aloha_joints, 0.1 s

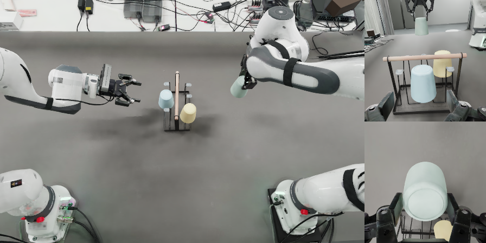R joints 13 -7 13 -131 2 125 114, 449 -297 258, 2 2 -100, -100 -4 -2, 58. L joints 16 18 -35 -135 -92 124 151, 443 148 186, 0 -95 -31, -100 0 0, 79. Camera -69 -8 1029, 40 -3 -92, -3 -100 2
[0.286, 0.320, -0.617, -2.358, -1.597, 2.160, 2.638, 0.93, 0.223, -0.120, 0.223, -2.279, 0.027, 2.186, 1.985, 0.69]

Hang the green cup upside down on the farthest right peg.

[0.286, 0.320, -0.617, -2.358, -1.597, 2.160, 2.638, 0.93, 0.247, -0.007, 0.265, -2.137, -0.022, 2.123, 2.113, 0.22]
